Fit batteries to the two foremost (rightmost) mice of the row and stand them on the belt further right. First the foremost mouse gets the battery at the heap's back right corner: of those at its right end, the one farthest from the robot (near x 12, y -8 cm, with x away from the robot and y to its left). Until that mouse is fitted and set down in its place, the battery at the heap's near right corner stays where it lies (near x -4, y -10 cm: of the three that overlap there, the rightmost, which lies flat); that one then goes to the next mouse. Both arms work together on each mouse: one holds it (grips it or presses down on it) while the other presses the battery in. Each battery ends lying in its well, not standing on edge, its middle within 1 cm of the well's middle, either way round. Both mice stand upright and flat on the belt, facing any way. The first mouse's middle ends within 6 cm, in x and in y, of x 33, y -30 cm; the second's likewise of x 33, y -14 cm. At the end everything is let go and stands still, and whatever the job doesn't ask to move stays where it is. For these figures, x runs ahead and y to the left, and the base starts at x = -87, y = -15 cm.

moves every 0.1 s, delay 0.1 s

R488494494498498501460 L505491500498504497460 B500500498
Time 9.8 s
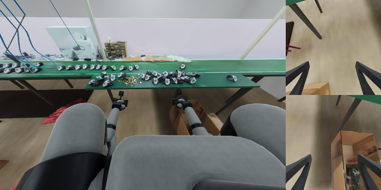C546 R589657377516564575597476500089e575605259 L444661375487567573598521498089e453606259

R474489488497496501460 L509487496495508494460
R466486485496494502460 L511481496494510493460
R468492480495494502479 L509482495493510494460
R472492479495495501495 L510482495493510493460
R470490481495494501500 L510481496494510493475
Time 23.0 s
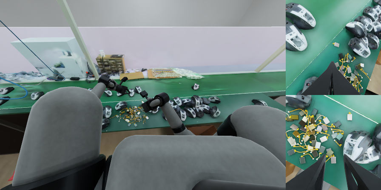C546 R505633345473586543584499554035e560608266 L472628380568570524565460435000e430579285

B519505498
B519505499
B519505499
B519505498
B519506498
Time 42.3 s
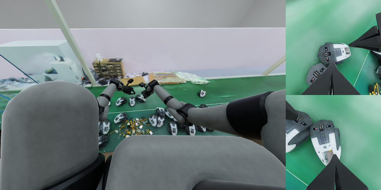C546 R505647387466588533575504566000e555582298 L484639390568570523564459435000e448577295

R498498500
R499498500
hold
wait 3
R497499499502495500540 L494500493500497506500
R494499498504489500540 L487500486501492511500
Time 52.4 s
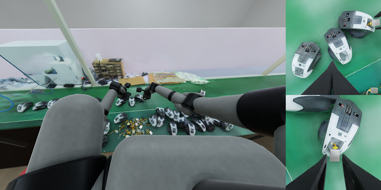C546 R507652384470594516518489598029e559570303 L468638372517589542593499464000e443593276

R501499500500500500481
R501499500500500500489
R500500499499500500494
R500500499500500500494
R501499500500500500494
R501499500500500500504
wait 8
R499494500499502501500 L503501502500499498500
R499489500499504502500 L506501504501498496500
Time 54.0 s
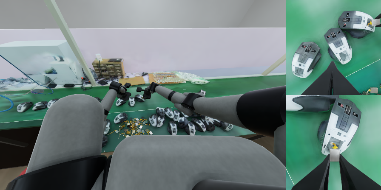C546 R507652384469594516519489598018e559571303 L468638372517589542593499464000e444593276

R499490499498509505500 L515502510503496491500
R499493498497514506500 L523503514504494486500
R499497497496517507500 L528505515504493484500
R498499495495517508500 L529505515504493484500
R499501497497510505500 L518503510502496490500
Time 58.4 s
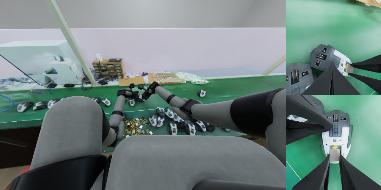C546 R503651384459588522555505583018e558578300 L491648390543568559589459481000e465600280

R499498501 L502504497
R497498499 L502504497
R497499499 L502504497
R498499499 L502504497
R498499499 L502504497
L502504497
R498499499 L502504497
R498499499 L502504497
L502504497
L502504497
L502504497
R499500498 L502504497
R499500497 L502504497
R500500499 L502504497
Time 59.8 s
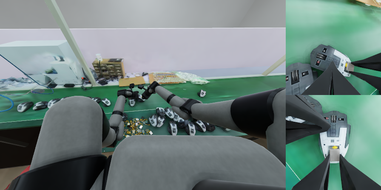C546 R503650385459588522555505583018e558577300 L491648390543568559589459481000e465600280

L502504497
R501501499 L502504497
R501501499 L502504497
R502501499 L502504497
R502501499 L502503497
L502504497
L502504497
L502503497
R500500499500501500514 L502504497
R500500499500501500507 L502503497
L502503497
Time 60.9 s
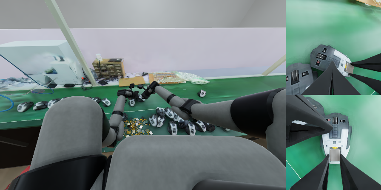C546 R502650384458588522555506583026e558578300 L491648390543568559589459481000e465600280

R502500501 L502504497
R502500501 L502503498
R502500501 L502503497
L502503497
L502503497
L502503497
L502503498
L502503498
L502503497
L502504497
L502503497
L502503497
R498499501500499500476 L502503497
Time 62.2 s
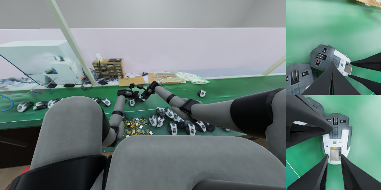C546 R502650384458588522555505583025e558578300 L491648390543568559589459481000e465600280

R495499503500499500476 L502503498
R495502503500500500489 L502503497
R490499504 L502504497
R493502501 L502503497
R498504501 L502503497
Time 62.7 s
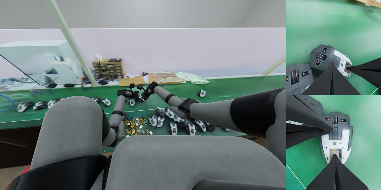C546 R502652384459589522556505583000e556577301 L491648390543568559589459481000e465600280

R499503501 L502503497
R501505499 L502503498
R502506497 L502503497
R503506497 L502503497
R502506497 L502503498
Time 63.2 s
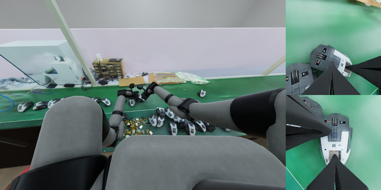C546 R502652385459588523556505583000e555577301 L491648390543568559589460481000e465600280

R503506497 L502503498
R503506497 L502503497
R503505497 L502503497
R503505497 L502503497
R503506497 L502503498
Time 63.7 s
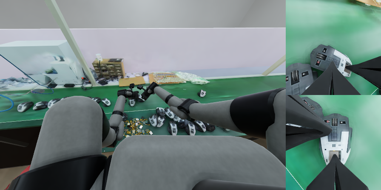C546 R502652385458588523555505583000e556577300 L491648390543568559589460481000e465600280

R503506497 L501503498
R503505498 L502503497
R502505497 L502503497
R502489498 L498488493
R502474498 L493474488
R502477500 L492479492
R500487503 L490490500
R499497500 L494499500
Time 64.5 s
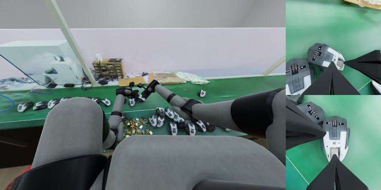C546 R502646385459588524556504583000e559578300 L492641387545568558589459480000e464601278

R500499498 L496498500
R499499498 L495499500
L496498500
R498499499 L496498501
R498499499 L498499501
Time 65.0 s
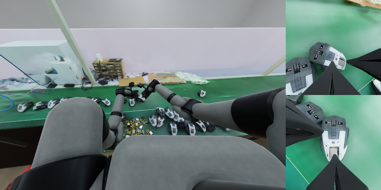C546 R503646385459588523556504583000e559577300 L491642386544569558589459480000e464601278

R498499500 L499498501
R499499500 L499497501
R499498500
R499498500
hold
hold
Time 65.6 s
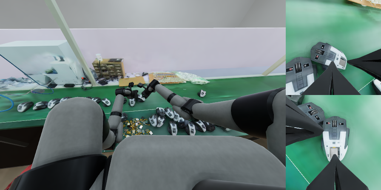C546 R503646384459588523556504583000e559577300 L491642386544569558589459481000e463601277

R498500502502500500540 L489498492498503507500
R496500504503500500540 L478496485496506514500
R495500505504501501540 L470494483496507518500
R494499507506501501540 L471492484497507518500
R493503507505501501540 L470493483497507517500
R492504508505501501535 L470494483497507517500
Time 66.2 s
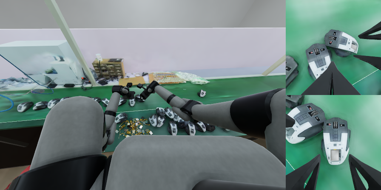C546 R501648385458587526556502583063e559579299 L480641378532581549594478474000e454599276

R494502507504501500519 L481496490498505511500
R495505506503501501507 L485495493498504509500
R495508507 L486496491498505509500
R495508506 L485495491498505510500
R493505504502500501500 L487496494499504508500
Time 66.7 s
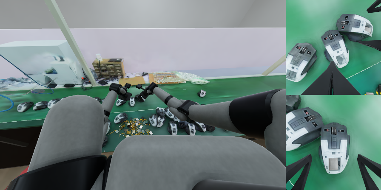C546 R499651387457585529556500583089e555579300 L470640372519588543594495467000e445594275

R493503506503500502500 L495497498500502504500e488490502
R496505506 L500497500e492492502
R497506505 L501496503
R495504505502501501500 L501498503
R494502505503501501500 L501499502
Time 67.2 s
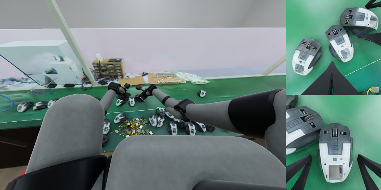C546 R497655388455584529556501583089e551578300 L467639371515590541594500465000e441591276

R495503506 L501499502
R497503504 L501499502
R497500502 L501499501
R497496504 Le496495501
R498495505 Le496495501
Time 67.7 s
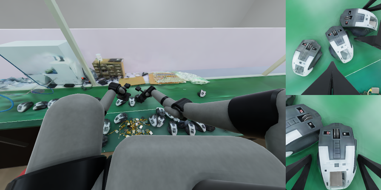C546 R495658388455584530557501582089e548577301 L468639371516589542594500465000e441591276

R499495505
R500496505
R500497503
R500497503
hold
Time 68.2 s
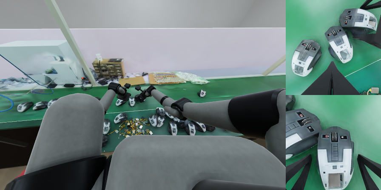C546 R495657389455583532557499582089e548576301 L468639371516589542594500465000e440590276

hold
hold
hold
hold
hold
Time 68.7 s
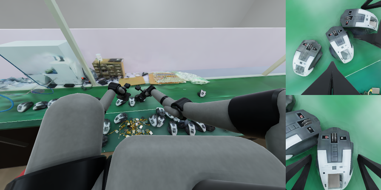C546 R495656390455583532557499582089e547576301 L468639371515589542594501465000e440590276

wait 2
R500500499500500501467
R500499500500500501467
R500500500500500500479
R500500499500500500485
R501501499500500500485
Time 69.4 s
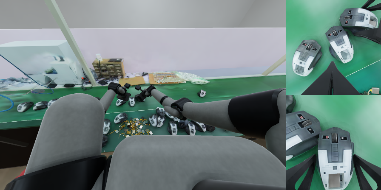C546 R495656390454583532557499582071e548576301 L468639371515589542594500465000e440590276

R501500500500500500485
hold
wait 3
R503487500
R504475500
R520478505500505500490
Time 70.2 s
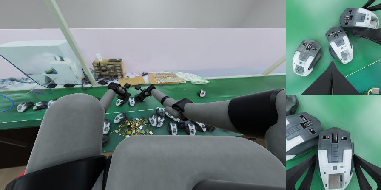C546 R494653389454583532556500583071e550577301 L468639371515589542594500465000e440590276

R535488508500510499490
R535499506500510498490
R533504503499509499490
R533503503499510501490
R538500507500511500490 Le496495502
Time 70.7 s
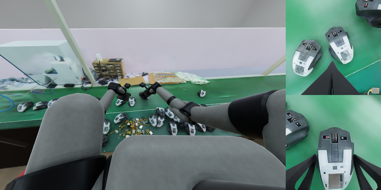C546 R507648392458583538567499575071e559581298 L468639371515589542594500465000e440590276

R541501507499512499490 L504499499e498496501
R537501505499511500490 L505498498
R536501505500511500490 L508499497
R538502505500511500490 L517500494
R538502505499511500490 L525501490
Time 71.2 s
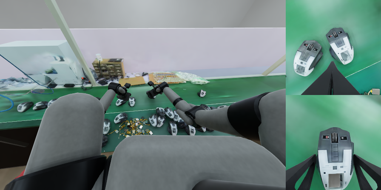C546 R525648395466582546580499561071e565584295 L468638372514589544594502466000e439590276

R537501505499511500490 L529503487
R536499506500511500490 L518503491
R536500506500511500490 L508502495
R537501505499510500490 L502501497
R535502504499511500490 L501502497
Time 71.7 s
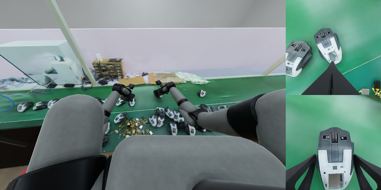C546 R544648399475582551589499545071e569586294 L476638369515589543594502465000e444593275

R531502504499510500490 L501502497
R525503503499509500490 L501501497
R518503501499507500490 L501501497e505504498
R509500501500504500490 Le505504498
R502505501
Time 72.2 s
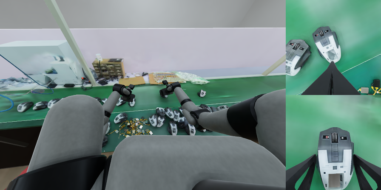C546 R558649400484583554595498531071e570586294 L477639368515589542594501465000e444594275

R500509501
R501509501 L498499501
R499504503
R498501504
R497502503
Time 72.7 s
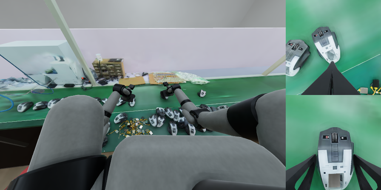C546 R560654400485583553595498530071e569585294 L477639368515589542594501465000e445595275

R496504502
R495503502
R495500502
R495498502
R496498502
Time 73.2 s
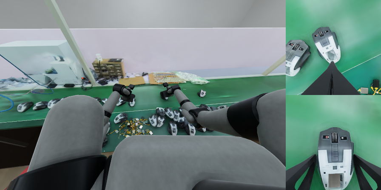C546 R560656400485583554596498530071e569585295 L477639368515589542594501465000e445595275

R495498502
R496498502
R496498501
R498498501
R499498501
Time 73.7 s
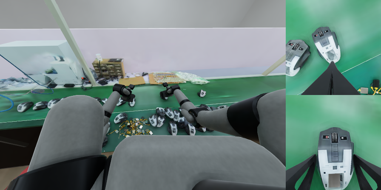C546 R559656400484583554595499530071e568585295 L477639368515589542594501465000e445595275

hold
hold
hold
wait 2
R500500500500500500517 L500510503
R500500500500500500517 L499521506
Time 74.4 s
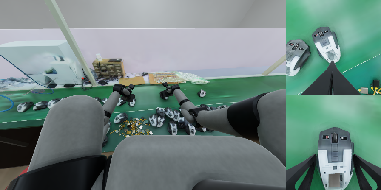C546 R559656401484583554595499530072e568585295 L476639368515589542594501465000e445595275

R500500500500500500514 L499525508
L500521507
R502486494 L500512508
R503472490 L501508507
R506475490 L503504505
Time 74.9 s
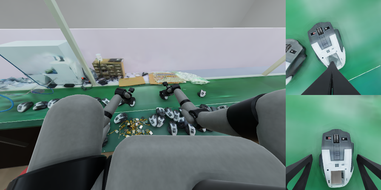C546 R558651400482582554595500530086e569586294 L476650370515590541594500466000e445594276

R509479486 L506501504
R505480479 L511499505
R504483483 L511499505
R497489479499498498500 L510498507
R490493470498495498500 L510497509
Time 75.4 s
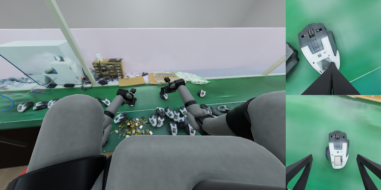C546 R558637395482582555595500531086e575590287 L479652370516590541594499465000e448595277

R488499470497495499500 L511496509
R489503471498496498500 L511496509
R486503469498496498500 L509497510
R480505464498495498500 L510497510e512501507
R489506476498497499500 L508496508e510502504
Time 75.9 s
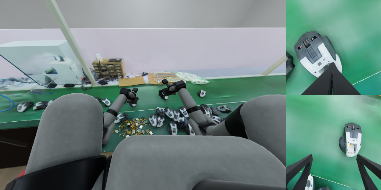C546 R550635382478582552592500540086e579595280 L483652373515590541594500465000e451595279

R490505476498497498500 L509496506
R486503471498496498500 L505496506
R480502466498494498500 L506496507
R488506475498496499500e508502489 L505494507
R491505476498497498500 L502489505
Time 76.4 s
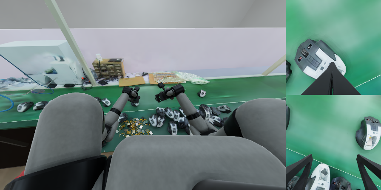C546 R540635370474583549588500547086e579599273 L487651376516589542594500465000e455595281

R488502472499496497500 L500486502
R480501466499494498500 L501483502
R489505475498497499500 L499486504
R492505477498497498500 L496488503501501496500
R487502472499496497500 L492488501501502493500
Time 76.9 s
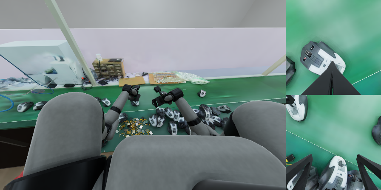C546 R533635359471584546585500553086e581601268 L488646376516589542594499465000e455594282

R480502465499494498500 L487487500501502492500
R489505476498497498500e505500492 L490492500501501496500
R492504478498497498500e506499494 L491492501502501494500
R487501474499495498500 L488491500502502490500
R481500467499494498500 L481491499502502488500
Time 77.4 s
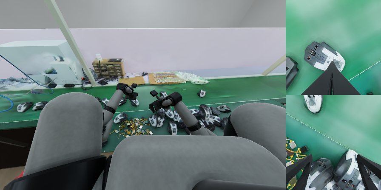C546 R524635347468585543581501559086e581603263 L484641376529586542592488462000e448593280

R489503476499497498500 L484496498501501493500
R492504477499497498500 L489496497501502493500
R489503472499496497500 L488492498501503489500
R484504464498494498500 L482491498502503488500
R492508462497497497500 L477491499502502489500
